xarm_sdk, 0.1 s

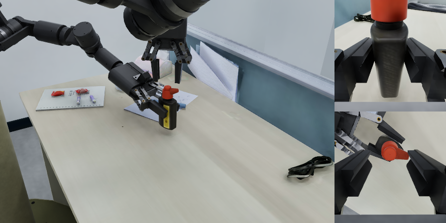R 458 -152 170, 0 -1 -100, 73 -68 1, 44. L 460 -155 77, 25 -93 -26, -97 -26 -1, 33. Camera 64 -815 511, 44 75 -50, 86 -51 0
right.set_servo_cartesian([458.0, -151.7, 170.0, 179.6, 0.3, 47.1])
right.set_gripper_position(481)
left.set_servo_cartesian([460.3, -154.8, 77.4, -178.5, -74.7, -76.5])
left.set_gripper_position(357)

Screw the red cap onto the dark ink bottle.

right.set_servo_cartesian([458.2, -152.0, 167.9, 180.1, 0.3, 71.5])
right.set_gripper_position(472)
left.set_servo_cartesian([460.4, -154.8, 77.4, -178.5, -74.7, -76.5])
left.set_gripper_position(168)
